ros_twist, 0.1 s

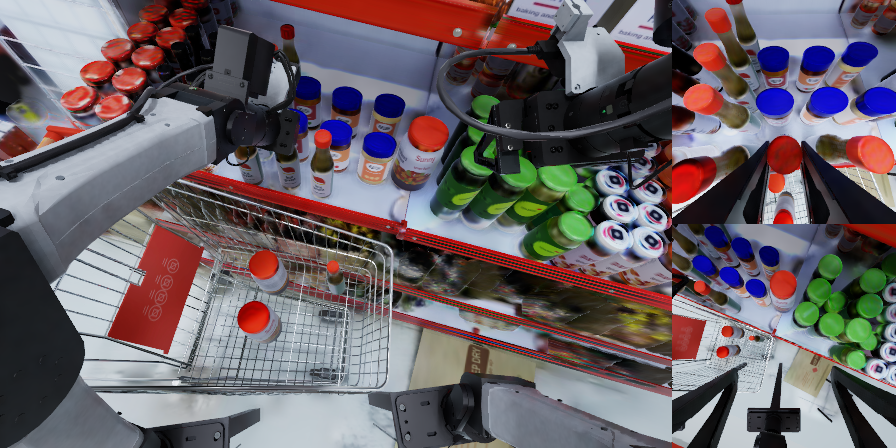R 277 -269 311, 45 2 -89, 2 -100 -1, 98. L 478 13 160, 63 -29 -72, -41 -91 0, 33. Camera 61 -9 583, 45 -11 -88, -12 -99 6

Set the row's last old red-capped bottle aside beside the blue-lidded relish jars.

right_twist: {linear: {x: 0.000, y: 0.000, z: 0.000}, angular: {x: 0.00, y: 0.00, z: 0.00}}
right_gripper: {position: 0.098}
left_twist: {linear: {x: 0.000, y: 0.000, z: 0.000}, angular: {x: 0.00, y: 0.00, z: 0.00}}
left_gripper: {position: 0.000}
